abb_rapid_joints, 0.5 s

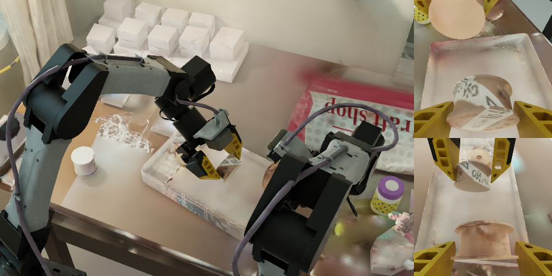R joints -13 90 55 -47 -48 -84, 301 -172 115, 25 70 -67, 96 -28 7, 57. L joints -24 120 83 -45 54 86, 319 -56 84, -25 -77 -59, -93 37 -8, 56. Camera -385 -273 1052, 60 22 -77, 34 -94 0
T_ROB_R: MoveAbsJ [-12.8,89.5,54.7,-47.2,-47.5,-84.3], vmax, fine, tool0;
T_ROB_R: g_MoveTo 57.2;
T_ROB_L: MoveAbsJ [-23.9,119.6,82.9,-45.4,54.0,86.2], vmax, fine, tool0;
T_ROB_L: g_MoveTo 55.9;

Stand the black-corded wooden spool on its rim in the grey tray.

T_ROB_R: MoveAbsJ [-9.9,95.5,49.6,-37.9,-52.4,-81.1], vmax, fine, tool0;
T_ROB_R: g_MoveTo 41.2;
T_ROB_L: MoveAbsJ [-21.1,121.5,78.9,-39.6,63.8,82.3], vmax, fine, tool0;
T_ROB_L: g_MoveTo 41.5;
